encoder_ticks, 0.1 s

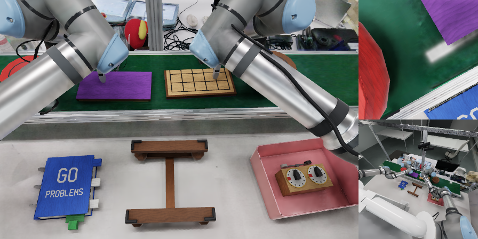R joints 60 -23 65 -235 -107 -99, 768 -198 37, -29 26 -92, 93 32 -20, 82, tips -31 82 209, -28 178 208, -24 122 123, -45 121 109, -64 116 91. L joints -57 -160 -62 56 105 106, 761 151 35, -31 -26 -92, 92 -34 -21, 79, tips 37 83 204, 31 176 204, 26 121 120, 47 120 105, 66 113 87. Camera 194 -24 623, 52 -8 -85, -7 -100 5
2730,1784,2791,-623,836,923,82,-31,82,209,-28,178,208,-24,122,123,-45,121,109,-64,116,91,1399,225,1345,2683,3237,3258,79,37,83,204,31,176,204,26,121,120,47,120,105,66,113,87

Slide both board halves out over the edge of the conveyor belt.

2728,1783,2790,-621,837,924,79,-31,81,209,-28,178,208,-24,122,123,-45,121,109,-64,116,91,1400,226,1349,2681,3237,3258,77,37,83,204,31,176,204,26,121,120,47,120,105,66,113,87
